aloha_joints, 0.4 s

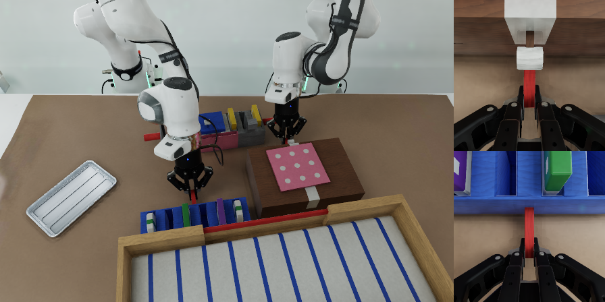R joints 25 21 0 -121 -27 164 42, 596 -108 34, 40 6 -92, 15 -99 0, 13. L joints -26 -8 -7 -156 53 162 -88, 397 191 31, 39 7 -92, 16 -99 0, 13. Camera 1060 -13 860, -60 1 -80, 1 100 0
[-0.456, -0.133, -0.115, -2.727, 0.933, 2.827, -1.543, 0.15, 0.434, 0.364, 0.006, -2.109, -0.470, 2.856, 0.739, 0.15]

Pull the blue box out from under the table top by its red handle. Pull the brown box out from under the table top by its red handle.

[-0.458, -0.132, -0.112, -2.720, 0.919, 2.825, -1.528, 0.00, 0.434, 0.374, 0.007, -2.097, -0.468, 2.853, 0.737, 0.00]
